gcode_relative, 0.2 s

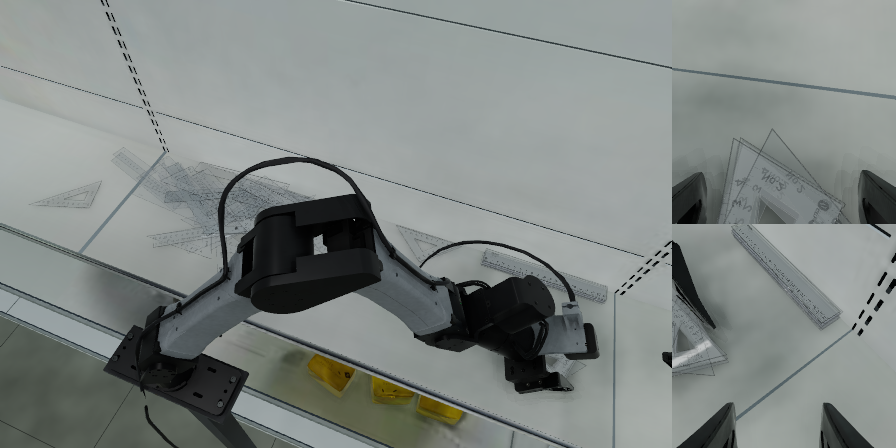R 262 -362 108, 46 66 -59, 81 -58 -1, 43. L 227 -233 28, 20 -83 -53, -97 -23 -1, 75. Camera -122 -1 725, 54 21 -82, 37 -93 0

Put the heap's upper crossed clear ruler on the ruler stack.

T1 G91 G1 X0.0 Y0.0 Z0.0 A0.0 B0.0 C0.0 S42.1
T2 G91 G1 X1.4 Y-3.2 Z20.7 A-2.0 B-0.7 C0.0 S75.7
